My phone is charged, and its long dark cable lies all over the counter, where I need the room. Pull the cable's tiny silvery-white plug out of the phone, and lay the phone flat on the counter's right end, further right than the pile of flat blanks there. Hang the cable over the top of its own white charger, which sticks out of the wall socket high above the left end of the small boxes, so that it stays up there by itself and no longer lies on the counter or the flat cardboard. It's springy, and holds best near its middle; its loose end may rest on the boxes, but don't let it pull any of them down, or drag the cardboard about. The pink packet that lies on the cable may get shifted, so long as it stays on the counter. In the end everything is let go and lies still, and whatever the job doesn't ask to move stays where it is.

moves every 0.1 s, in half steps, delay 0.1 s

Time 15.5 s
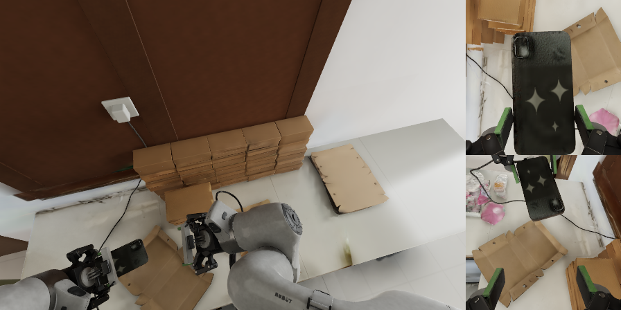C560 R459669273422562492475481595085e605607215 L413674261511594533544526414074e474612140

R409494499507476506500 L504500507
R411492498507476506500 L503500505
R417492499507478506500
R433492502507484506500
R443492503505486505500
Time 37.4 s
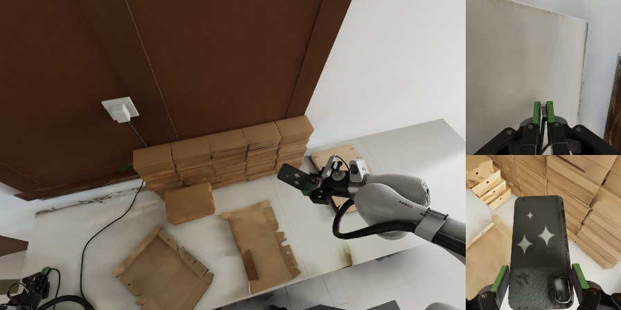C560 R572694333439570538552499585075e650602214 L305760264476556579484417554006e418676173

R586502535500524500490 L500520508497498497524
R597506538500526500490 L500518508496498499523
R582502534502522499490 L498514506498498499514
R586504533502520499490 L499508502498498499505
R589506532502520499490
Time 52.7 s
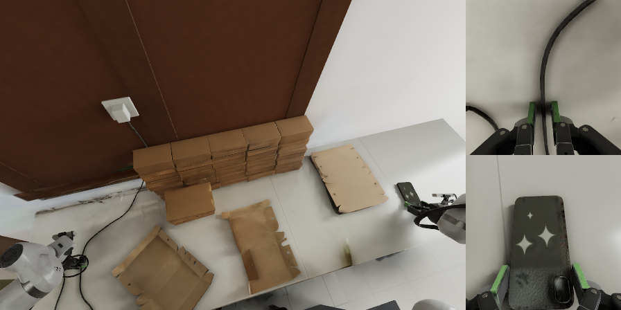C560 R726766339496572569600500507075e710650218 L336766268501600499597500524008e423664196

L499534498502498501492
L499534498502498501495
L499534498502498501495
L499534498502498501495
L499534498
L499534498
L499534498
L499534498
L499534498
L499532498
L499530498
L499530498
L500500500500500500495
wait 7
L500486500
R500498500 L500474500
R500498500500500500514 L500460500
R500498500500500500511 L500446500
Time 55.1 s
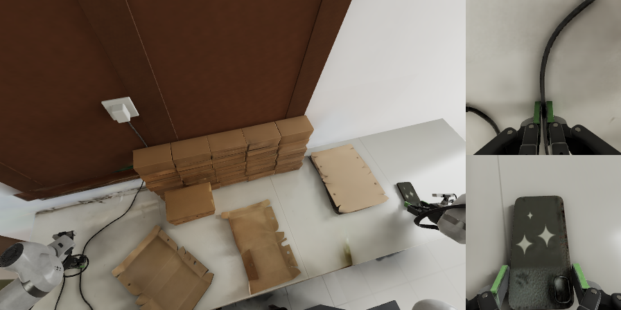C560 R726766339495572569600500507075e710650218 L336766268500600499597500524004e424663196

R500498500500500500511 L502422499
R500498500500500500506 L503402497
L505416495
L511412499504494495495
R499504498 L518410503509490492495
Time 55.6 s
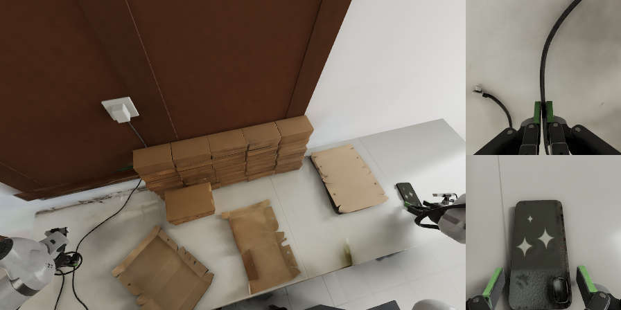C560 R726765339495572570600499507085e710649218 L334753269499600498597502524004e425658196

R499504498 L523402508513488489495
R499504498 L521418506511490491495
R499470487 L531400515516482486495
R503434476 L542384527524472482495
R497390460 L550362537529466477495e511446453
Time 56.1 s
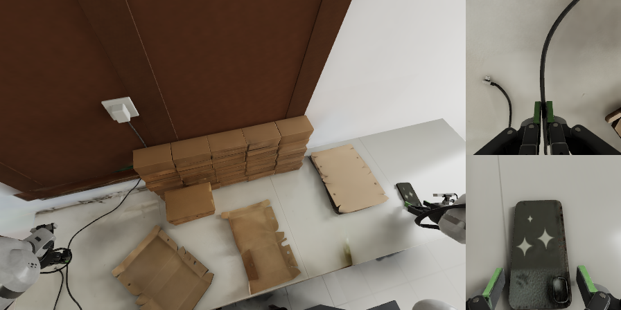C560 R726764339495571570600500507085e707645216 L337738273503600507594494533004e427652193

R491358445 L552348538532462476495e515442446
R478346431 L554344538534462476495
R466348422492500498500e357332449 L556346539534460476495
R464372423490500497500e356354457 L560350538532462476495
R465398426490500497500 L562350538532462476495
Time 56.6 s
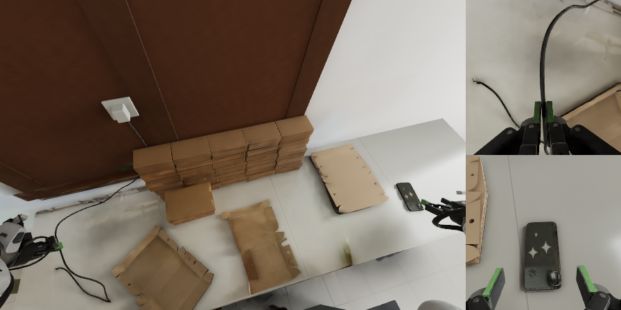C560 R725735332495568573600501507085e694626209 L343710282511594531582473551004e429644186

R475444443490500497500 L557366535527466479495
R484478462490500499500 L552382529524468482495
R491498479494500500500 L544398527521472483495e525454455
R496500493 L536430521516478488495e519466464
L533432522518478488495
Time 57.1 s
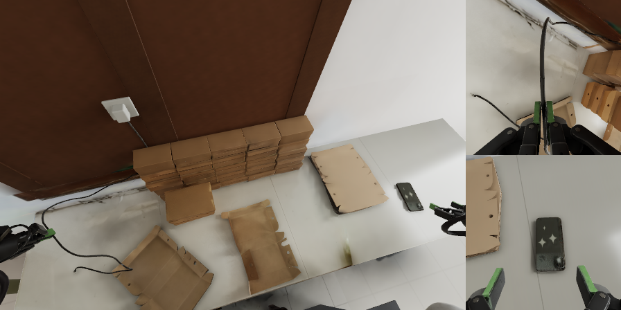C560 R722729325495571570600500508085e681614205 L349688287515587547568457560004e432636181

R502494501 L532426526520478487495
R503494503 L535414529522476488495
R501494502 L532430519515480490495
R501496502 L534426520515478490495
L535422522516476488495
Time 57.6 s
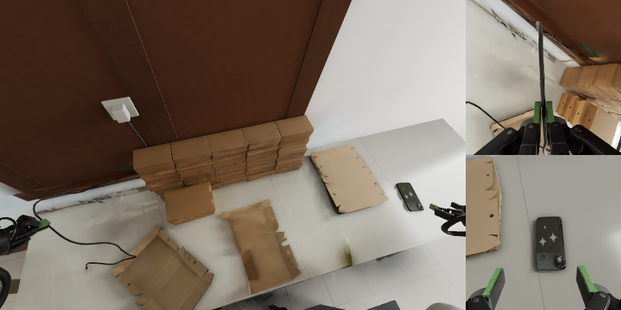C560 R722728325495571570600500507085e680614205 L352675292514580558557446561004e435633177

L538412527518474487495
L532432518513480491495
L532430518513478491495
L532426519515476490495
L535416524518474487495e535462471
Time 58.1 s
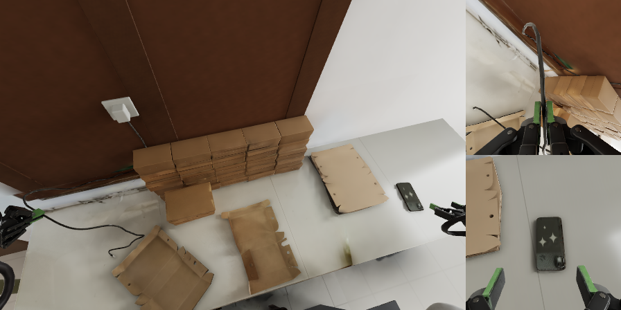C560 R722728325495571570600500507085e680613205 L356661297511573568546436561004e438628174

L531436517513480489495e530468475
L532436519513478489495
L533432524516476488495
L537422529518474487495
L534440520513478491495
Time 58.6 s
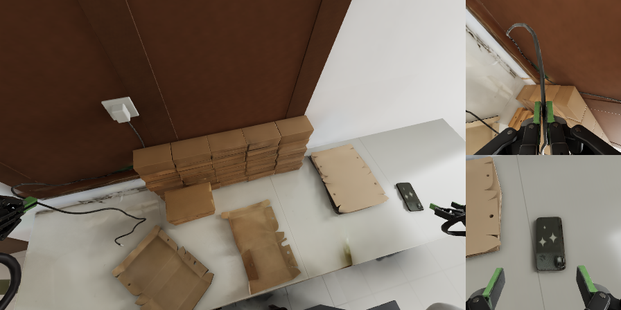C560 R722728325495571570600500507085e680613205 L360646302507564577533426558004e442624171

L538442521513478491495
L540440526513476489495
L547434532516474488495
L538452526511480491495
L544456527509480490495
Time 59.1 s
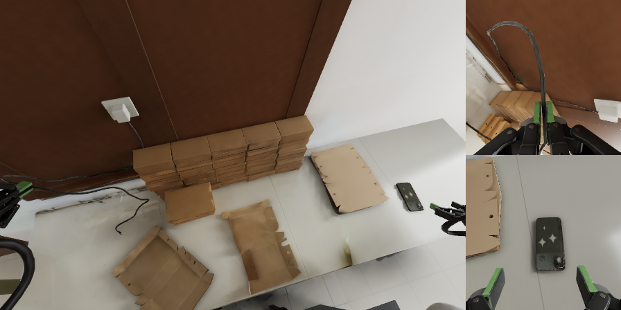C560 R722728325495571570600500507085e680613205 L366632307502555584522418553004e447619170

L549456531509478490495
L556448539512476489495
L546464530507480491495e544468500
L549472531507480491495e545468502
L552474536507480491495
